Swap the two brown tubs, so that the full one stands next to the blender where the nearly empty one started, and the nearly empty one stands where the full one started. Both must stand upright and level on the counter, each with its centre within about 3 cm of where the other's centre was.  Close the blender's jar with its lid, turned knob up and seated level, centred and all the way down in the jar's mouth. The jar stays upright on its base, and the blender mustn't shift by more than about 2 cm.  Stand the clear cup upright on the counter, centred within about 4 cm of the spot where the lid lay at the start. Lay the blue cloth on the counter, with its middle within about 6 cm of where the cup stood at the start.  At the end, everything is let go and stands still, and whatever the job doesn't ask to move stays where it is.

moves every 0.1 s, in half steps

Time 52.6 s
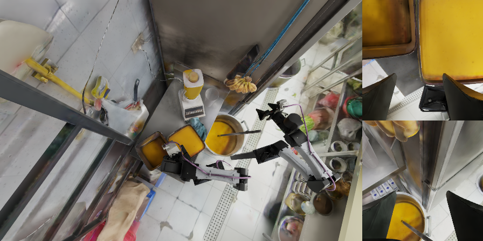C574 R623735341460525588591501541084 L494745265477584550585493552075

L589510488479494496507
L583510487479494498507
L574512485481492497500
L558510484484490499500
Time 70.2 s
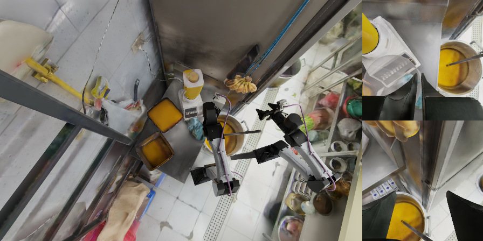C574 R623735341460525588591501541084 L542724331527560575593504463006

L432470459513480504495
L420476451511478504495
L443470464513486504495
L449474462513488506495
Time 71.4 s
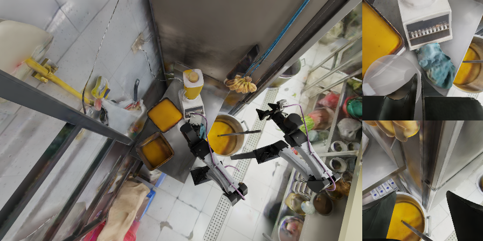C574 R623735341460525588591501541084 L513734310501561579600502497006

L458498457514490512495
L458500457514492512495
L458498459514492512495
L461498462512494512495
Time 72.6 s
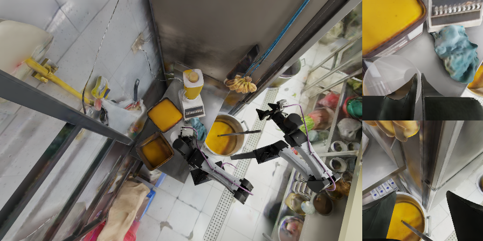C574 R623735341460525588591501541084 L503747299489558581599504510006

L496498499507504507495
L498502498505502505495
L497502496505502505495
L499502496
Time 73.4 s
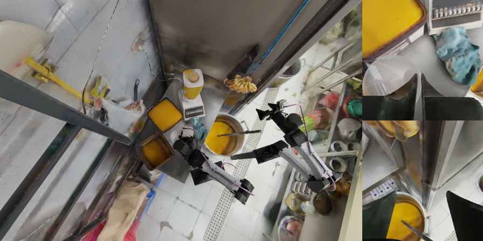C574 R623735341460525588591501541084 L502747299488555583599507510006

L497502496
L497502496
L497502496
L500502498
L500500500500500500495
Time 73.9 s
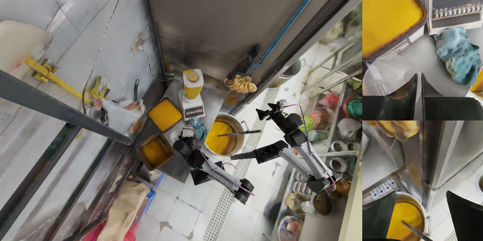C574 R623735341460525588591501541084 L502747299488555583599507509006

L500502500500500500523
L500502500500500500523
L500498500500500500517
L496492503
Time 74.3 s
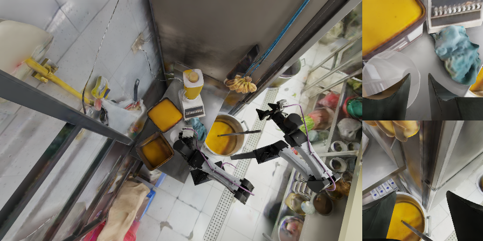C574 R623735341460525588591501541084 L503748299489556582599506509028

L496490503
L496490503
L498456498
L497424496
L499396504501494504508
L500386512501490506508
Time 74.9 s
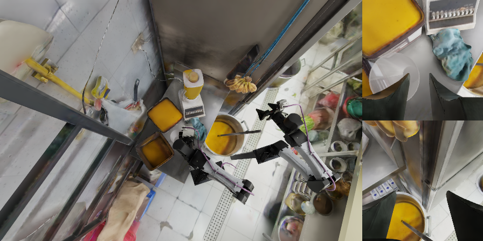C574 R623735341460525588591501541084 L504739298490557581599504510034

L517426525494474499528
L534468541488462492524
L540506542481448487531
L529514539481438487518
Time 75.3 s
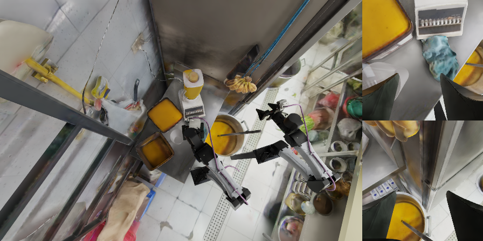C574 R623735341460525588591501541084 L512735305488563577599502514067

L517528538484434489519
L511534537486434492509
L505528528491442496505
L504538524493446497500
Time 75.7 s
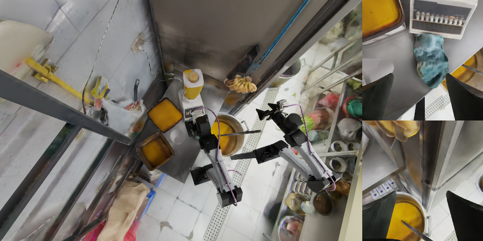C574 R623735341460525588591501541084 L520744312475574562593499538086

L507542525496450499500
L510550523495456497500
L508550513493462497500
L504540511496468499500
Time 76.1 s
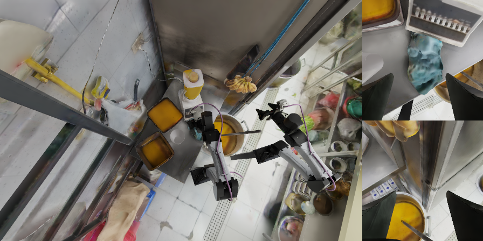C574 R623735341460525588591501541084 L523751316468577555586499551086

L504530511498472498500
L504528509498476500500
L503522508498480500500
L503518508500484502500
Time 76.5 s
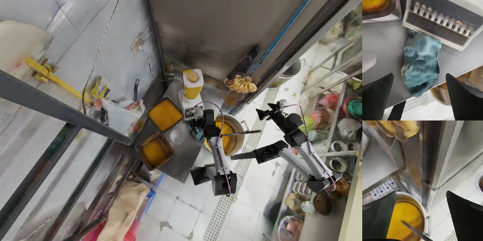C574 R623735341460525588591501541084 L525756318465580549580499560086

L501516506500486502500
L501514506498488502500
L501516504498488502500
L503516506498488502500
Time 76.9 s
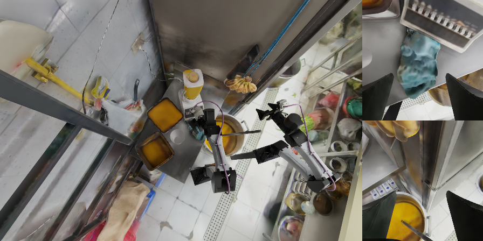C574 R623735341460525588591501541084 L526759319464581547578499562086

L501508504501490504500
L498504502501492504500
L496500501501492504500
L496500501501494504500
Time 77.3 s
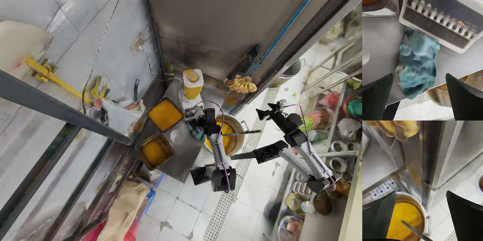C574 R623735341460525588591501541084 L526760319463581546577499564086

L496498501501494504500
L496498501501496506500
L496498501
hold
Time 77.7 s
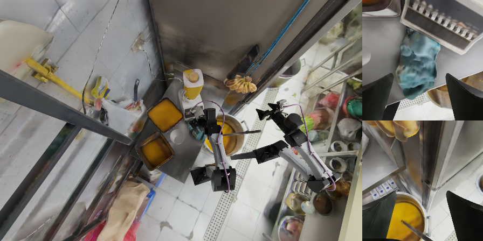C574 R623735341460525588591501541084 L526760319461580545576500565086

hold
hold
hold
hold
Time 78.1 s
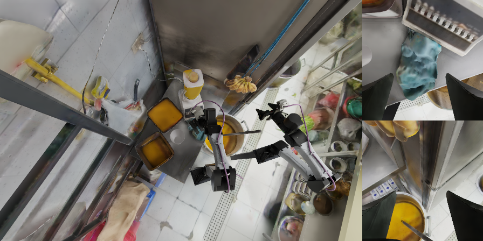C574 R623735341460525588591501541084 L526760320460580545575501566086

L495524507
L488546514500504498500
L484568511496504499500
L485568505491506497500
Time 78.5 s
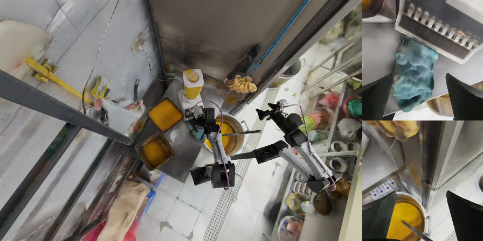C574 R623735341460525588591501541084 L525766324460578548576499565086

L486550499493506497500
L489540498495506497500
L491536497496504499500
L493538495495504497500
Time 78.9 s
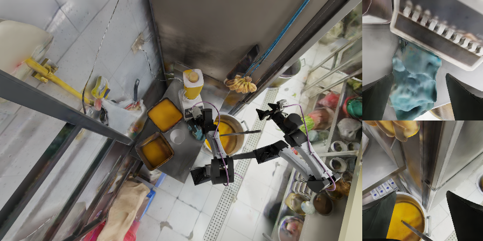C574 R623735341460525588591501541084 L523772325460578548576499565086

L494528491493504497500
L495522493495504497500
L493520497
L493524495
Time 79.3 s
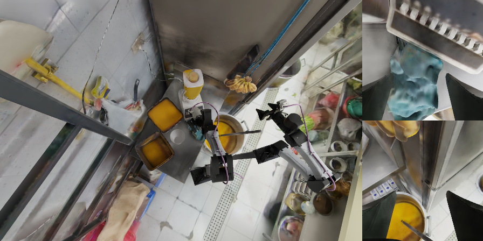C574 R623735341460525588591501541084 L523776325460579548577500564086

L494526491
L495524493
L495524493
L495518493
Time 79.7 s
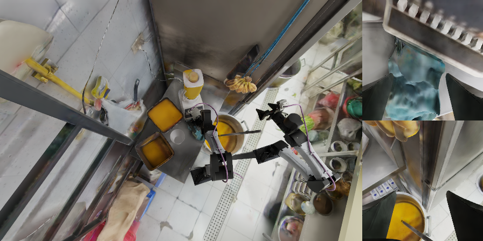C574 R623735341460525588591501541084 L523779325460579547577500564086

L497512492
L497506494
L497506494
L495506495
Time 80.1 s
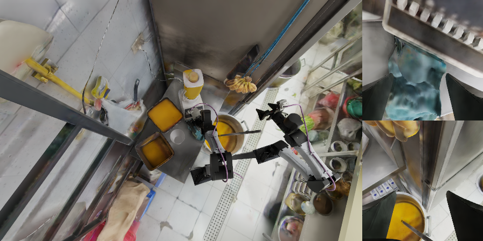C574 R623735341460525588591501541084 L523779325461579547577500564086

L495506495
L497506494
L499504496
hold
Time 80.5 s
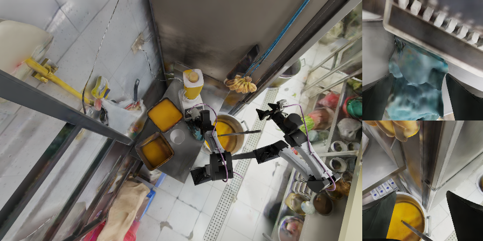C574 R623735341460525588591501541084 L522780324462580547577500563086

hold
hold
hold
L500500500500498500460
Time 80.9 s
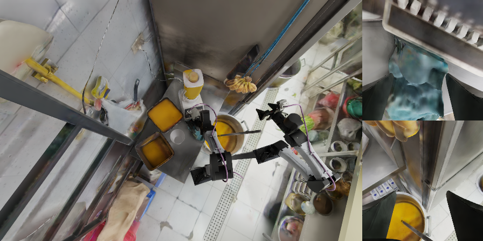C574 R623735341460525588591501541084 L522780324462580547578500563077

L500500500500498500460
L500500500500498500460
L500500500500498500460
L500500500500498500462
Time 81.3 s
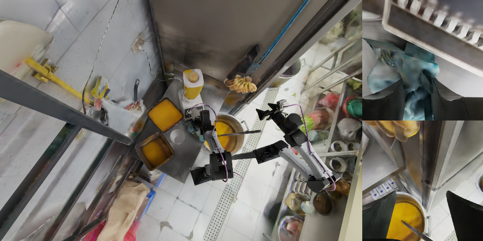C574 R623735341460525588591501541084 L522780324462580547578500563033

L500500500500500500468
L500500500500500502468
L500500500500500502468
hold
hold
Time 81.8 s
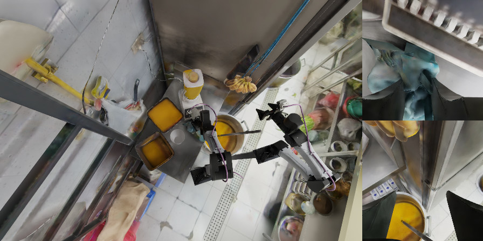C574 R623735341460525588591501541084 L522780324462580547578500563033

L510472486
L522442474
L530402472504504499490
L533366494514508499490
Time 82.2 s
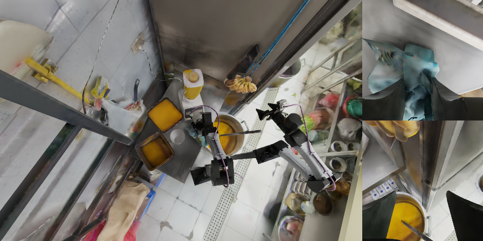C574 R623735341460525588591501541084 L525777316463584539578505563033

L530338519522514498490
L532328529526520495490
L549348556523534492490
L567370579521546490490
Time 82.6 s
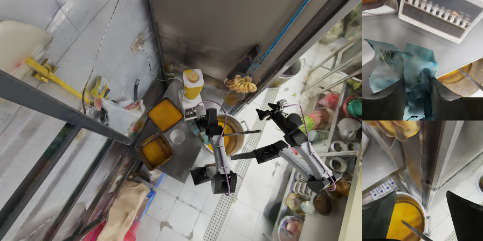C574 R623735341460525588591501541084 L529752319468582548583499556030

L575416590516548489490
L572460587508544490473
L567484581504540491473
L552480564507530493473
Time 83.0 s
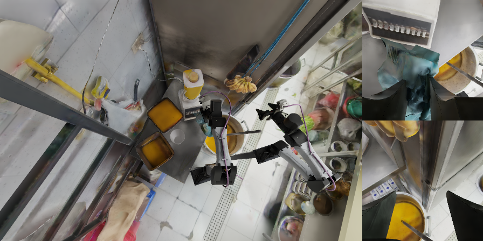C574 R623735341460525588591501541084 L538749331481582553592495540028

L552474566511530492490
L556472575513532492490
L563476588513536492490
L552480566511530492490
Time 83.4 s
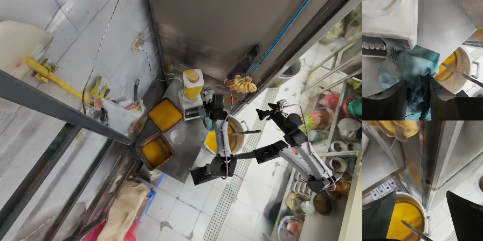C574 R623735341460525588591501541084 L543749340488582556595493531028

L552482566511528492490
L554482574511528492490
L561484589511530492490
L549482568511526494490
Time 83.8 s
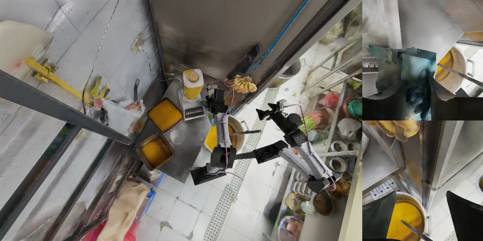C574 R623735341460525588591501541084 L550752349497583556597489520028

L535492571513518496490
L525510581512512498490
L521524571506508499490
L516534564506504499490
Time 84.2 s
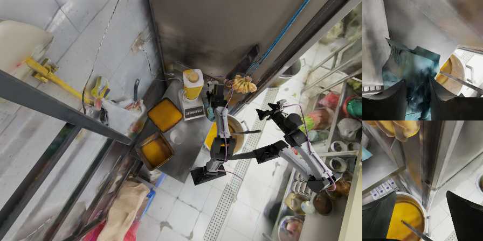C574 R623735341460525588591501541084 L551759360499582557598489517028

L511532561508500499490
L510522553508500499490
L508520547508500499490
L506512546510500498490
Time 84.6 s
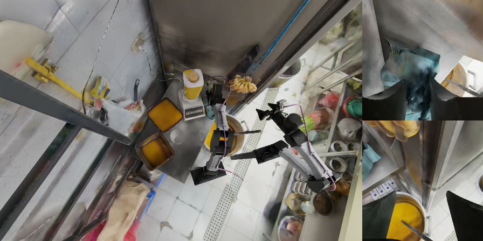C574 R623735341460525588591501541084 L552768365499582557598489518028

L506508544510500498490
L503504538510500498490
L502498536510500498490
L502492534508500499490
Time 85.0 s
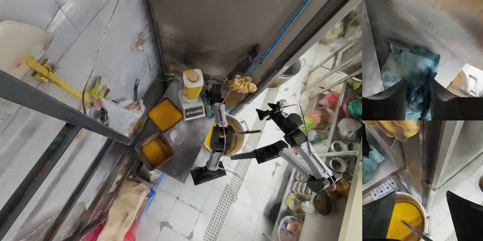C574 R623735341460525588591501541084 L552773368499582558598489517028

L504492532508502499490
L504490534508502499490
L504490532508502499490
L503494530508502499490
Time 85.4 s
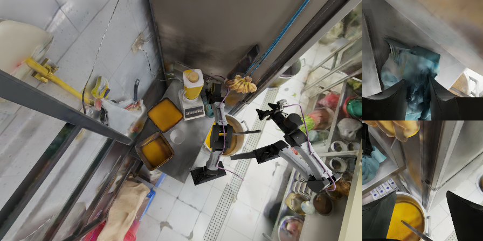C574 R623735341460525588591501541084 L552774371499581558598488517028

L505494528508502499490
L504492522506502499490
L504490520
L503490518
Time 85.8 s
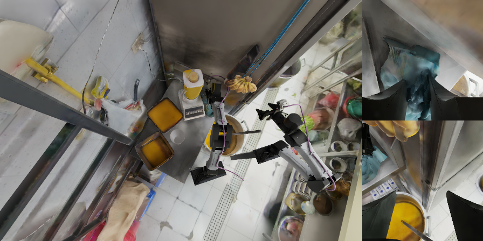C574 R623735341460525588591501541084 L552775372499581559598488517028

L503488518
L503488518
L503488518
L502490514
L504490509
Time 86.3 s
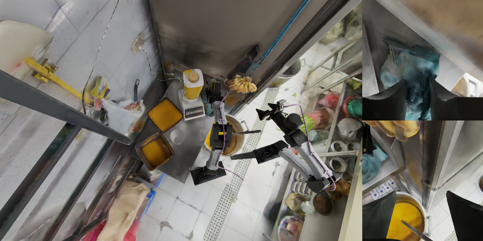C574 R623735341460525588591501541084 L552775373499580560598488517028

L503492508
L503492506
L501494504
L500496502
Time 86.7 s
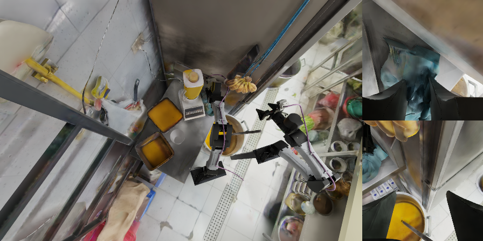C574 R623735341460525588591501541084 L552774374499580560598488517028

hold
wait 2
L500498500500500500530
L500498500500500500530
L500498500500500500525
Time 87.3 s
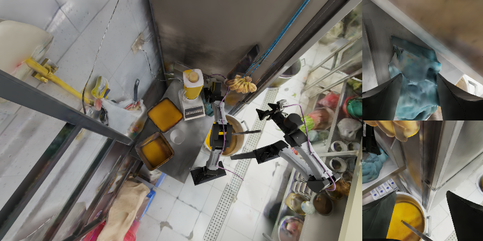C574 R623735341460525588591501541084 L552774374499580561598488517056

hold
hold
hold
hold
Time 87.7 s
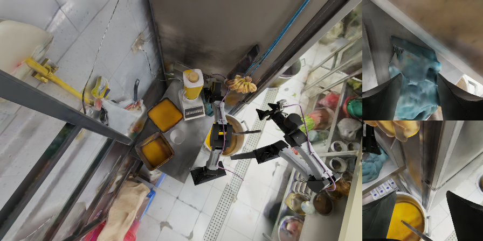C574 R623735341460525588591501541084 L552774374499580561598488517057

L501466496
L501432494
L502398489
L503372485508504499500
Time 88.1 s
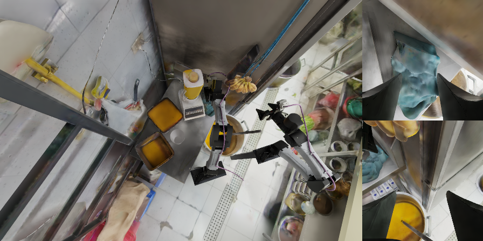C574 R623735341460525588591501541084 L552768372499583556598489517057

L503384461512510498500
L502400443514514498500
L501432425508516499500
L499468427502516500500
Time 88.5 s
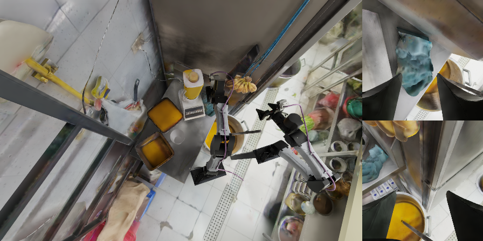C574 R623735341460525588591501541084 L553753366503579561599488511057

L497488436498514500500
L496494444498512500500
L497490450500510500500
L498486456500508500500
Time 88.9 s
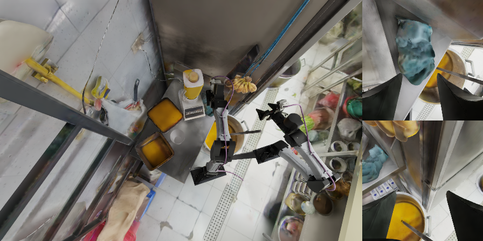C574 R623735341460525588591501541084 L553753358507580560599488505057

L497486462502508498500
L496488464500506498500
L496492464
L498492464500504500500
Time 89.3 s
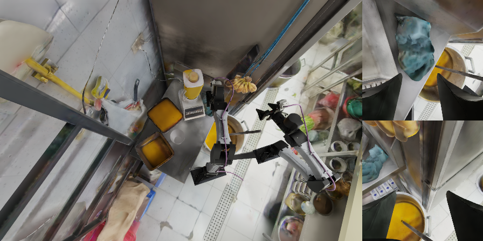C574 R623735341460525588591501541084 L552751355509579560599488501057

L499494462500504500500
L498494468
L498496476
L498498480
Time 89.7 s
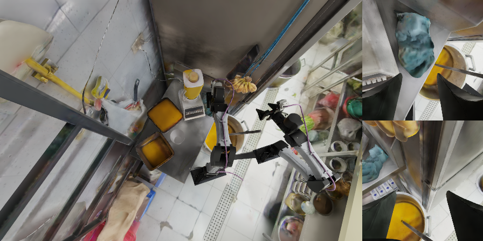C574 R623735341460525588591501541084 L552750353509579560599488500057

L498500480
L498498480
L498498480
L498496486
L497498492
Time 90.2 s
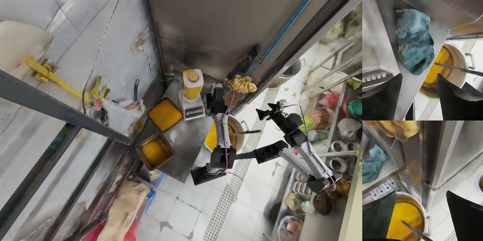C574 R623735341460525588591501541084 L552750351510579560599488500057

L497500496
L499504496
hold
hold
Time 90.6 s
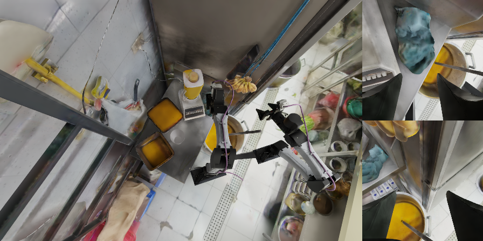C574 R623735341460525588591501541084 L552750350510579560599488500057

hold
hold
hold
hold
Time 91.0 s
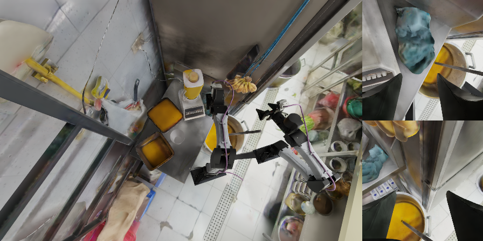C574 R623735341460525588591501541084 L552750350510579560599488500057

hold
hold
hold
hold
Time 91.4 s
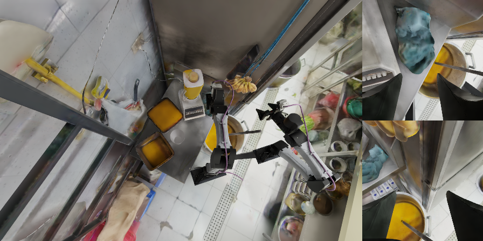C574 R623735341460525588591501541084 L552750350510579560599488500057

hold
hold
hold
hold
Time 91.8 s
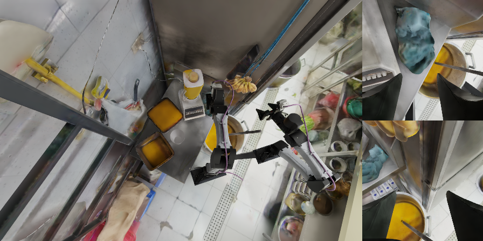C574 R623735341460525588591501541084 L552750350510579560599488500057

done
